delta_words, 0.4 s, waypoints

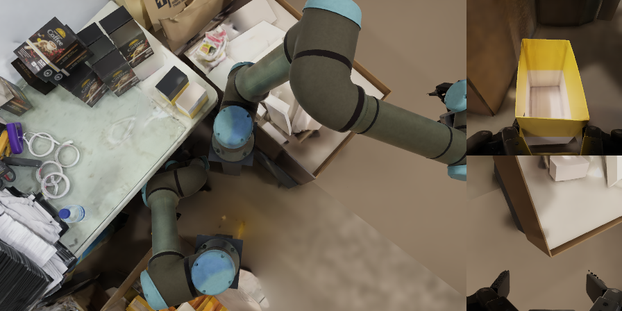R 626 987 323, -8 93 36, -41 -36 84, 88. L -364 1805 -40, -32 72 -62, -90 -2 44, 58. Camera 1172, 0 99 17, 100 0 0

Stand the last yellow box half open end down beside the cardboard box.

L left 34 up 29 near 39 tipnear 9 cw 11 tipleft 9 open 1
